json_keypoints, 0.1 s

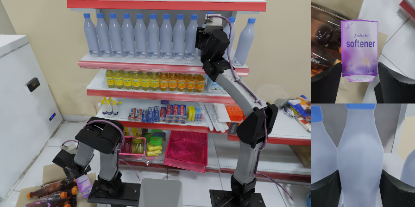R 480 -108 983, 94 -8 34, -10 -99 2, 53. L 94 499 393, 50 46 -74, 67 -74 -1, 57. Camera -376 61 1228, 79 7 -61, 8 -100 0
{"right": {"points": [367.3, -98.0, 942.1, 483.4, -71.8, 981.8, 476.2, -144.5, 983.6]}, "left": {"points": [34.7, 443.7, 481.7, 120.4, 470.2, 393.2, 68.4, 527.5, 393.8]}}

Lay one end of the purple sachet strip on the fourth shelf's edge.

{"right": {"points": [367.3, -98.0, 942.1, 481.4, -91.6, 982.3, 478.2, -124.6, 983.1]}, "left": {"points": [35.0, 442.8, 481.6, 118.6, 473.3, 394.4, 74.0, 522.9, 394.5]}}
